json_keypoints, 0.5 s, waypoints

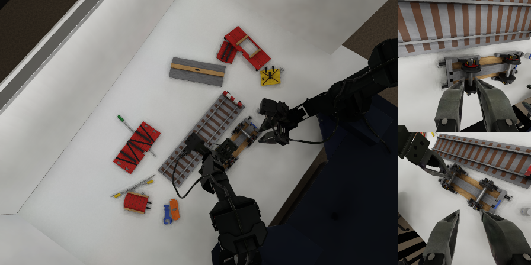R 158 -73 89, 33 54 -77, 44 -82 -38, 37. L 218 59 52, -5 -34 -94, -9 -93 35, 17. Camera 177 251 1280, 13 -17 -98, -80 -60 0
{"right": {"points": [118.1, -137.7, 182.0, 145.4, -49.8, 99.9, 170.7, -96.7, 78.2]}, "left": {"points": [224.1, 99.7, 164.4, 216.2, 41.4, 58.2, 219.6, 75.9, 45.5]}}

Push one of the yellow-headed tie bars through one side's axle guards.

{"right": {"points": [132.2, -114.2, 193.5, 154.6, -41.4, 97.4, 187.5, -79.0, 89.9]}, "left": {"points": [237.7, 135.7, 200.7, 226.9, 73.7, 96.8, 239.4, 106.2, 82.9]}}
